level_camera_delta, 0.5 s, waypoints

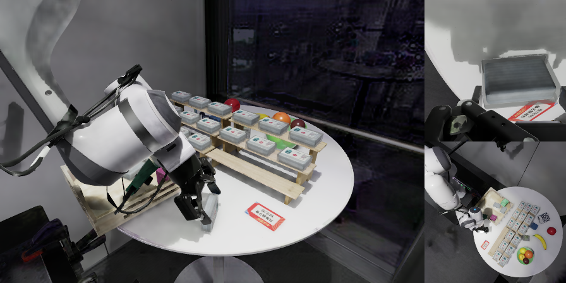R -4 414 418, 48 87 -6, 27 -9 96, 83. Camera 453, -1 49 87, 100 1 0

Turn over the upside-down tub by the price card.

R493506495505498522501
